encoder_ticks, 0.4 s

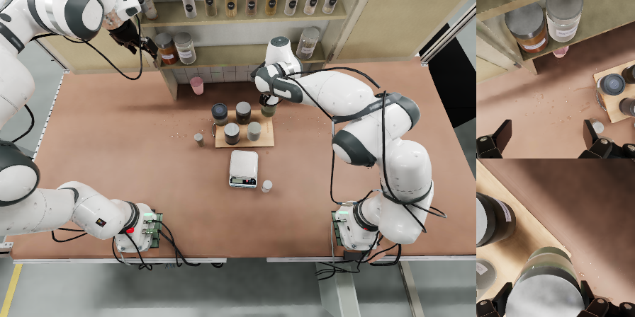R joints 56 38 -28 -88 19 120 -23, 582 -137 155, 1 -1 -100, 73 -68 1, 78. L joints -32 -10 15 -106 2 111 2, 557 375 475, 24 -9 -97, -34 -94 0, 84. Camera -92 24 1048, 36 1 -93, -1 -100 -1
2681,2477,1730,1050,2264,3417,1781,78,1680,1939,2218,847,2075,3306,2070,84

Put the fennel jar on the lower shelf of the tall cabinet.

2754,2416,1611,921,2325,3443,2335,55,1680,1939,2218,847,2075,3306,2070,85
